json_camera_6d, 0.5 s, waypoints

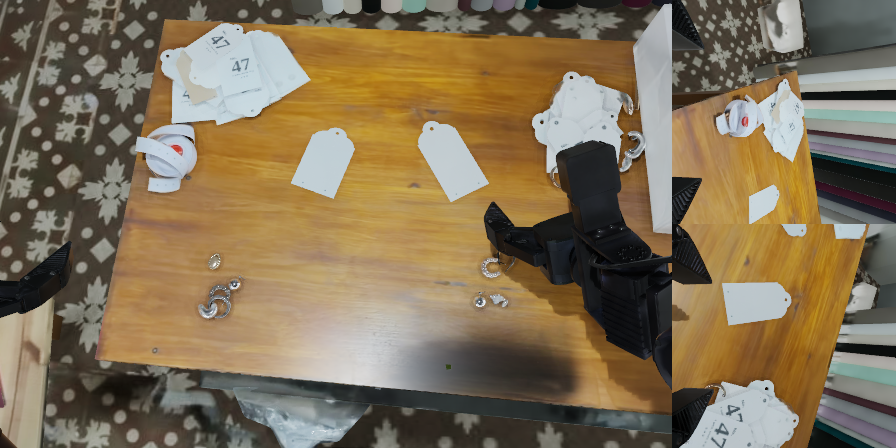R 237 -32 816, -11 -39 91, 95 -30 -1, 89. L -342 1 775, 42 -54 73, 89 39 -22, 103. Camera 879, -7 -31 -95
{"right": {"position": [0.237, -0.032, 0.816], "rotation": [-0.277, -0.870, -0.409, 0.954, -0.299, -0.010], "gripper": 0.089}, "left": {"position": [-0.342, 0.001, 0.775], "rotation": [0.164, -0.749, -0.642, 0.894, 0.388, -0.224], "gripper": 0.103}}

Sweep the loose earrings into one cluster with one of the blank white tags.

{"right": {"position": [0.201, -0.073, 0.875], "rotation": [-0.381, -0.924, -0.029, 0.924, -0.382, 0.018], "gripper": 0.077}, "left": {"position": [-0.342, 0.001, 0.776], "rotation": [0.164, -0.749, -0.642, 0.894, 0.388, -0.224], "gripper": 0.103}}
